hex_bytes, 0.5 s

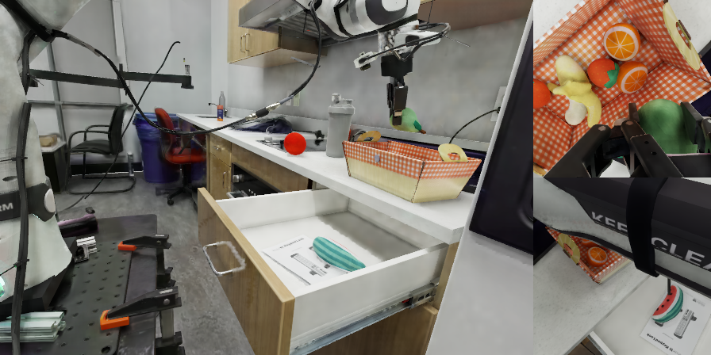R 352 27 726, 21 97 9, 24 -14 96, 43. Camera 396, 2 28 96, 100 -6 0

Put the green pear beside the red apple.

8038047F9800800800F57
